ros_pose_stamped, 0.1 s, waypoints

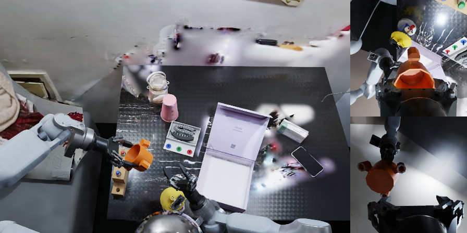R 349 8 308, 56 57 61, -22 -60 77, 101. L 380 134 298, -7 -82 -57, 94 14 -31, 85. Camera -31 -5 1344, 49 0 -87, 3 -100 1
right_pose: {position: {x: 0.3491, y: 0.0083, z: 0.3082}, orientation: {x: 0.222, y: 0.384, z: 0.868, w: 0.224}}
right_gripper: {position: 0.1008}
left_pose: {position: {x: 0.3797, y: 0.1342, z: 0.2976}, orientation: {x: 0.522, y: 0.715, z: -0.396, w: 0.242}}
left_gripper: {position: 0.0846}

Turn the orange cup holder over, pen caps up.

right_pose: {position: {x: 0.3484, y: 0.0080, z: 0.3074}, orientation: {x: 0.221, y: 0.386, z: 0.868, w: 0.223}}
right_gripper: {position: 0.1014}
left_pose: {position: {x: 0.3589, y: 0.1691, z: 0.2674}, orientation: {x: 0.536, y: 0.741, z: -0.345, w: 0.213}}
left_gripper: {position: 0.0432}
